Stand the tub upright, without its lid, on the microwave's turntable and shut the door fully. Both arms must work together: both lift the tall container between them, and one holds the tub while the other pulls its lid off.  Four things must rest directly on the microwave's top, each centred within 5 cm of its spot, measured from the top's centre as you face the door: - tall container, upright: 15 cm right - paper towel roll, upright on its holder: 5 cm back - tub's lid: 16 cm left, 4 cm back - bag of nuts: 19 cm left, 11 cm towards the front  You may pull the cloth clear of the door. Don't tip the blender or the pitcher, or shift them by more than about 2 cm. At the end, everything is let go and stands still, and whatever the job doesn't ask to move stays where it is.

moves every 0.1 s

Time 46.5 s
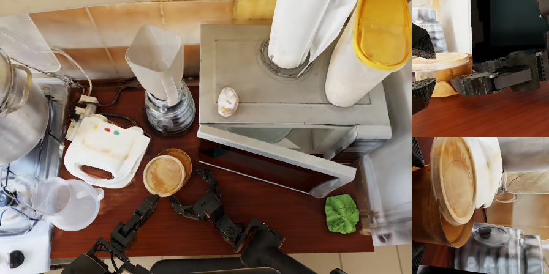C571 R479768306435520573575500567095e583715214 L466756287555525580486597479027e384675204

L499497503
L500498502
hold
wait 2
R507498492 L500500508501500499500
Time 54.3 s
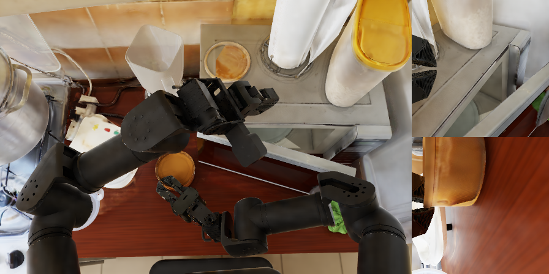C571 R467758298436551557434501425004e585684265 L544683328566568533438574472003e431672268

R502486497504500496497 L543530473500518498494
R503477496503500498497 L538533475499516498500
R503471498 L535532477499515497500
R504474500 L524525484499511498500
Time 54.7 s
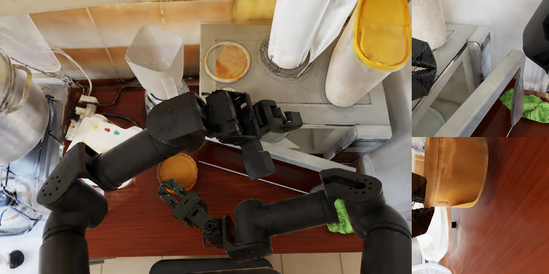C571 R469753295438553558434505425004e587681266 L560695319574564517437576487000e438675269

R504478501 L516519489499508499500
R502485503 L508509495499504500500
R500491504 L502504498
R499493505
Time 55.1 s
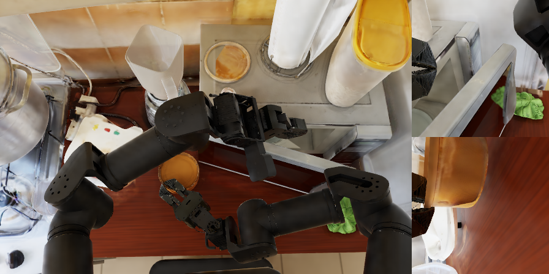C571 R470749294438553558434505425004e589679267 L563698317576564513437577489000e441675269

R498493504
R498495503
R499497502
R499498501
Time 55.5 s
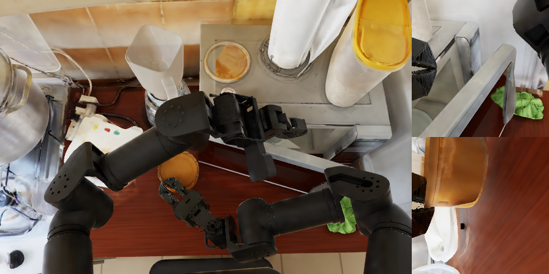C571 R470748295438552558434505425004e589679267 L563698317575564512436576489000e441675269

R499498501
hold
hold
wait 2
R514501492500503499498 L500509500
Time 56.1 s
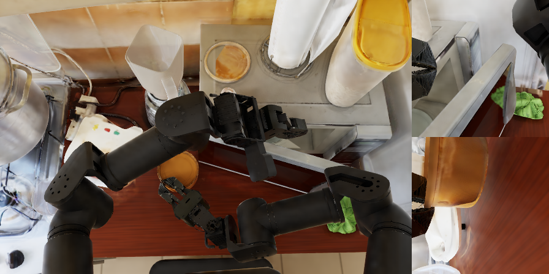C571 R471747295438551560433505426004e590679266 L563698317575564513436577489000e441675269

R527502485500507499498 L500518500
R543508473499510500498 L500524500
R553510467498512500498 L499525500
R559512464497512499498 L499523499
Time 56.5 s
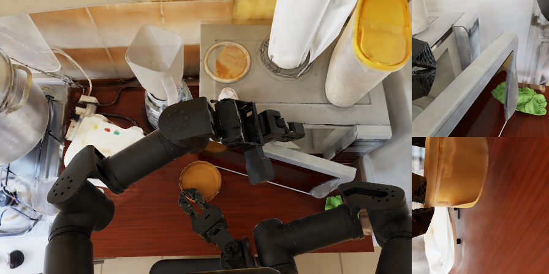C571 R488747287448550569422506437004e600681259 L564706317576564513437577490000e441678268

R559509464498511499498 L498522499
R561507465498510499498 L498513499
R562507466498510499498e542497456 L498506500e495496501
R563505468498509499498e543491453 Le495494503
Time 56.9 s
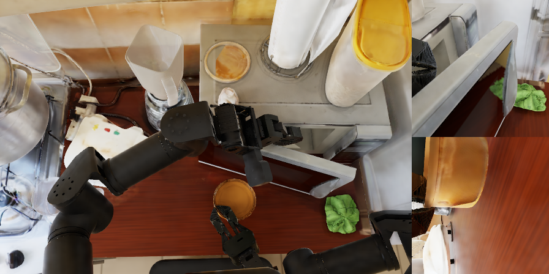C571 R509747277457549576415506448004e614682247 L564711316576564512437577489000e441678268

R564505468497509499498 L499501502
R565502470497507498498 L500500500
R565501471497506498498
R566498474498505498498
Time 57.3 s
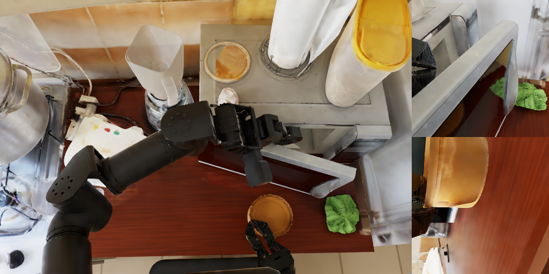C571 R537746266464550579410505457004e632669227 L563711317575565512436576489000e440677268

R567498475498504498498e530451442
R569496478498503498498e523445440
R571496479498502497498 Le496494502
R573495482499500497498 Le496493503
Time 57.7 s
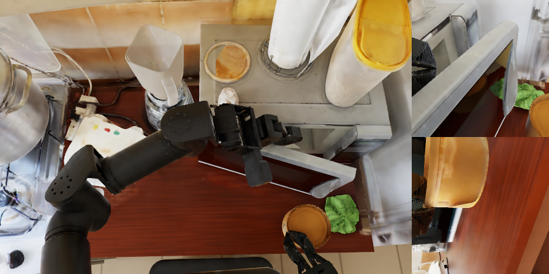C571 R562742260464550579410503457004e641648206 L563711317576564512437577489000e439677268

R572494485
R571495490499498496498 L497499491
R567495494499496497498 L494499482500502499500
R554497500500498497498 L492501474500504499500
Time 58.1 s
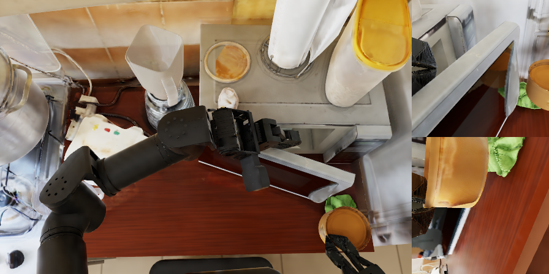C571 R584739258461550577412504453004e640632194 L562710314576564512437577490000e437677268

R540501502500498497498e499491503 L491503470500504500500
R518501501e501497507 L488503465499506501500
R508504497 L486503461499508500500
R501503496 L484502461499509500500
